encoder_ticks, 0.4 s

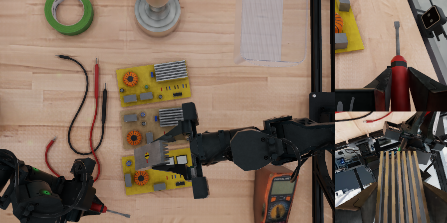R joints 9 94 37 45 -1 -162, -75 -10 178, -17 96 -21, -94 -10 32, 44. L joints -30 93 32 23 7 -31, -214 132 66, -49 -61 -62, -86 24 45, 17. Camera -4 -11 704, 3 -4 -100, 1 -100 4
2154,3116,2465,2564,2041,204,44,1705,3105,2412,2307,2126,1691,17

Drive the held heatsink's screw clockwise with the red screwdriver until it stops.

2159,3094,2493,2466,2044,209,0,1769,3097,2380,2371,2244,1534,0
